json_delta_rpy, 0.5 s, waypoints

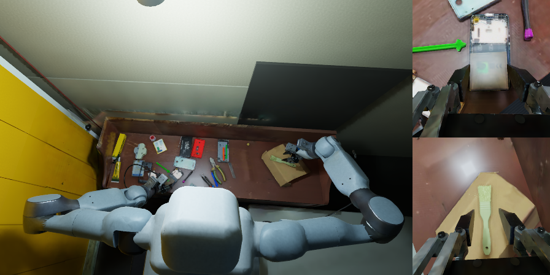R 407 -419 125, 10 33 -94, 96 -30 0, 38. L 252 223 23, 41 -32 -85, -61 -79 0, 52. Camera 35 -7 1331, 36 2 -93, 6 -100 0

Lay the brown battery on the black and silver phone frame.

{"right": {"position": {"x": 0.3, "y": 0.2, "z": 0.0}, "rotation": {"roll": -0.1, "pitch": 0.0, "yaw": 0.0}, "grip": 0.38}, "left": {"position": {"x": -0.3, "y": 0.7, "z": -4.5}, "rotation": {"roll": 0.0, "pitch": 0.0, "yaw": -0.4}, "grip": 0.62}}
